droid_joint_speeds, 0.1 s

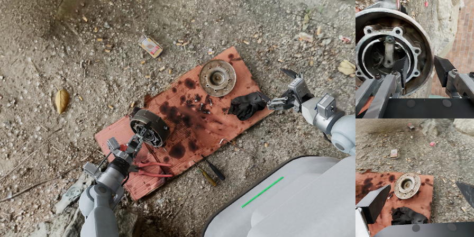R joints -114 74 29 123 11 -13 3, 308 -220 255, 82 10 -56, 12 -99 1, 101. L joints 40 -41 38 -58 -108 32 45, 419 171 156, 36 -86 -35, 13 -33 94, 40. Camera 281 149 1283, 9 -7 -99, -58 -81 0

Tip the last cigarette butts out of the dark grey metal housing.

[0.00, 0.00, 0.00, 0.00, 0.00, 0.00, 0.00, 0.00, -0.05, -0.03, 0.05, 0.10, 0.14, 0.05, 0.13, 1.00]
